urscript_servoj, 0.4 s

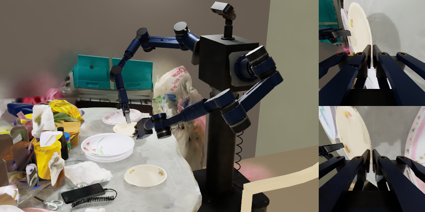R joints 154 -34 84 -34 41 6, 440 -193 56, -2 67 -74, -11 -74 -67, 5. L joints 26 58 -78 26 -18 2, 456 -3 55, 12 -80 -59, 0 59 -80, 4. Camera 935 1678 851, -32 -88 -34, -94 34 0
servoj([2.6828, -0.5868, 1.4715, -0.5847, 0.7242, 0.1009]) # right
rq_move(240) # right
servoj([0.4557, 1.0066, -1.3637, 0.4481, -0.3211, 0.0363]) # left
rq_move(243) # left

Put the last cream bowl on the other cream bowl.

servoj([2.7183, -0.5726, 1.5323, -0.6130, 0.6911, 0.1914]) # right
rq_move(255) # right
servoj([0.4337, 0.9291, -1.4191, 0.4580, -0.3590, 0.0102]) # left
rq_move(255) # left
